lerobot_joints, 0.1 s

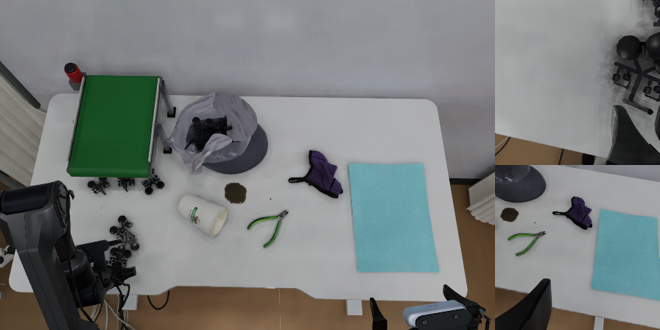R joints 2 -1 -25 4 70 -9, 90 -286 355, 75 9 -66, 16 -99 5, 125. L joints 14 135 -10 0 -52 -1, 180 346 45, 30 8 -95, 21 -98 -2, 27. Camera 43 -4 1116, 37 0 -93, 0 -100 -1
{"right_j1.pos": 1.7, "right_j2.pos": -1.0, "right_j3.pos": -24.8, "right_j4.pos": 4.5, "right_j5.pos": 69.6, "right_j6.pos": -8.7, "right_grip.pos": 100, "left_j1.pos": 13.5, "left_j2.pos": 135.0, "left_j3.pos": -9.9, "left_j4.pos": -0.2, "left_j5.pos": -52.2, "left_j6.pos": -1.1, "left_grip.pos": 22}

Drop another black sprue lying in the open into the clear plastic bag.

{"right_j1.pos": 1.7, "right_j2.pos": -1.0, "right_j3.pos": -24.8, "right_j4.pos": 4.5, "right_j5.pos": 69.6, "right_j6.pos": -8.7, "right_grip.pos": 100, "left_j1.pos": 13.1, "left_j2.pos": 137.5, "left_j3.pos": -12.5, "left_j4.pos": -0.2, "left_j5.pos": -53.2, "left_j6.pos": -0.5, "left_grip.pos": 12}
